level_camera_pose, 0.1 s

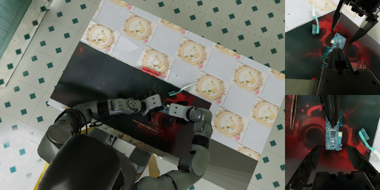R 154 826 -1, -42 90 10, 26 1 97, 65. L 91 821 12, 83 55 -5, 15 -30 -94, 0. Camera 840, 0 100 9, 100 0 0
R539706250458590510526501597065 L523705253583555495515470406000

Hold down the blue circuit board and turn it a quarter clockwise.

R538707249458590509525502597063 L522707253583556495514470406000
